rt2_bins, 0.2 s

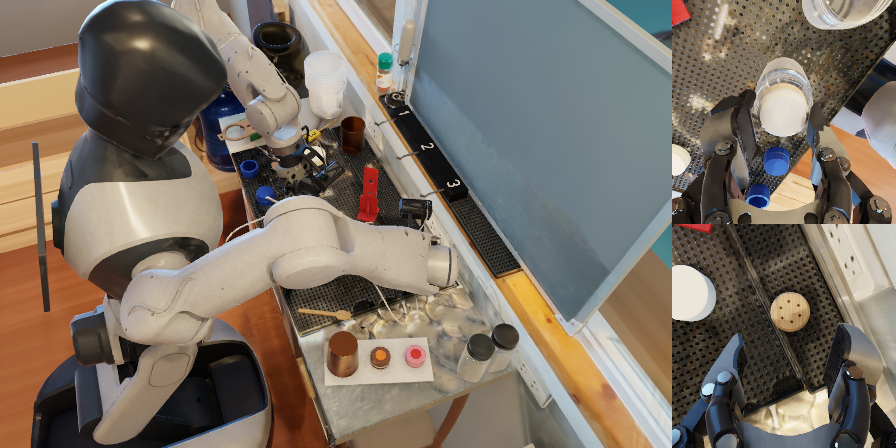R 529 -151 82, 28 61 -74, 91 -42 0, 69. L 326 49 132, 13 -24 -96, -87 -50 0, 39. Camera 106 -749 1082, 22 58 -78, 93 -36 0

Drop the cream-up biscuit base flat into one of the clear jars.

0 128 128 128 128 128 128 112 128 128 125 128 128 128 255
